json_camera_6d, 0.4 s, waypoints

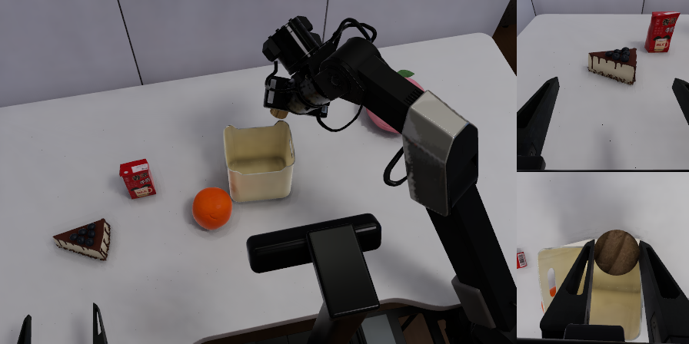R 41 -115 919, -29 7 96, 95 15 27, 30. L -288 213 773, -20 -81 56, 98 -17 11, 94. Camera 877, 0 -53 -85
{"right": {"position": [0.041, -0.115, 0.919], "rotation": [0.120, -0.987, 0.105, 0.951, 0.145, 0.275], "gripper": 0.030}, "left": {"position": [-0.288, 0.213, 0.773], "rotation": [-0.005, -0.566, -0.824, 0.980, -0.166, 0.108], "gripper": 0.094}}

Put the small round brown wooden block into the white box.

{"right": {"position": [0.010, -0.090, 0.907], "rotation": [0.009, -0.990, 0.141, 0.932, 0.060, 0.359], "gripper": 0.019}, "left": {"position": [-0.288, 0.213, 0.773], "rotation": [-0.005, -0.566, -0.824, 0.980, -0.166, 0.108], "gripper": 0.094}}
